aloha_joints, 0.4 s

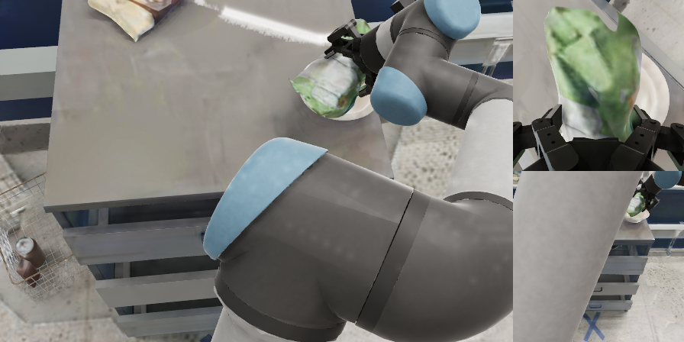R joints -214 -45 74 -128 -61 17, 782 -228 96, 39 32 -86, -66 -56 -50, 76. Camera 118 16 929, 50 -7 -86, -13 -99 0
[-3.742, -0.790, 1.298, -2.239, -1.067, 0.305, 0.89]

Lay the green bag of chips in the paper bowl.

[-3.742, -0.762, 1.305, -2.262, -1.063, 0.305, 1.00]
